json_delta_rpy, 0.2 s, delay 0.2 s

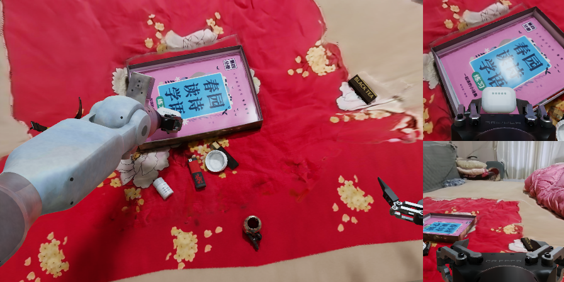R 415 -327 197, 92 27 -29, 28 -96 -1, 103. L 642 120 64, 41 -23 -88, -42 -90 4, 60. Camera 184 75 1030, 37 -5 -93, -13 -99 0

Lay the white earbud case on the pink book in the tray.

{"left": {"position": {"x": 0.5, "y": -0.2, "z": -14.1}, "grip": 0.43}}
